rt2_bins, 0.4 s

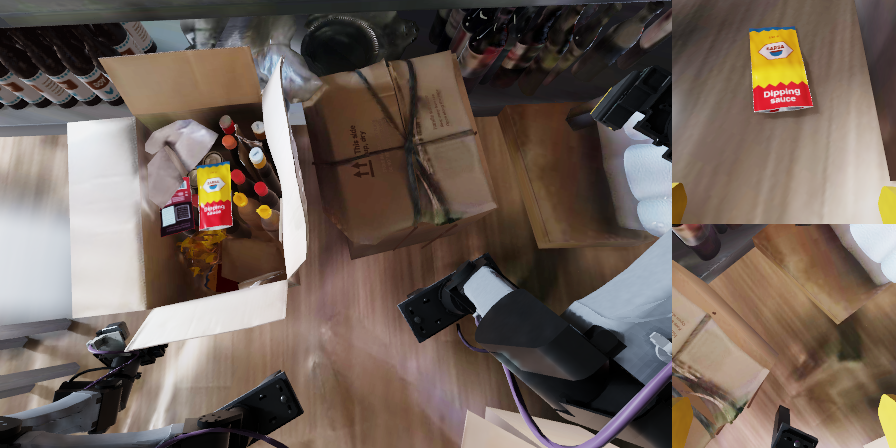R 89 -460 640, 21 -41 -89, -90 -43 -1, 93. L 289 450 133, 75 -25 -61, -29 -96 3, 93. Camera 97 -30 1026, 20 -10 -97, -49 -87 -1

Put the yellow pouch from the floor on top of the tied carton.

0 128 128 128 128 128 128 0 150 115 102 127 121 131 0
